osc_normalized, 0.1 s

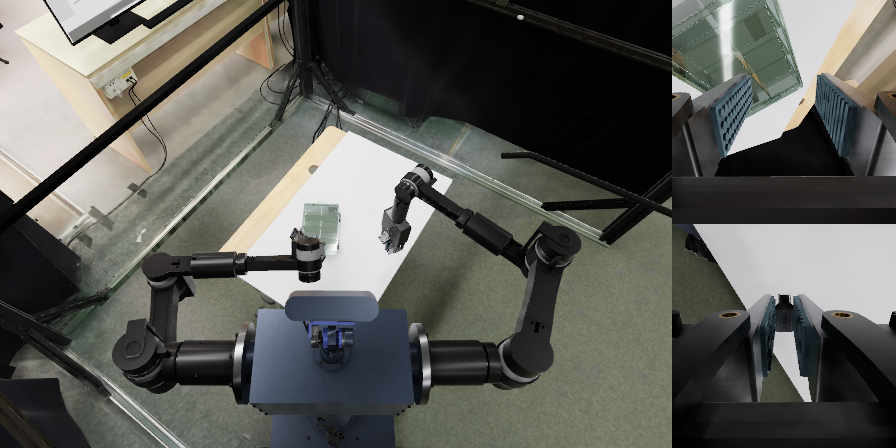R 450 -195 94, 0 0 -100, 87 49 0, 12. L 476 86 147, 71 8 -69, 28 88 39, 45. Camera -182 -7 1366, 50 0 -87, 0 -100 0

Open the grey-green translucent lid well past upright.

[0.000, 0.000, 0.008, 0.000, 0.000, 0.000, 0.87, -0.001, 0.005, 0.004, -0.010, -0.011, 0.025, -0.09]
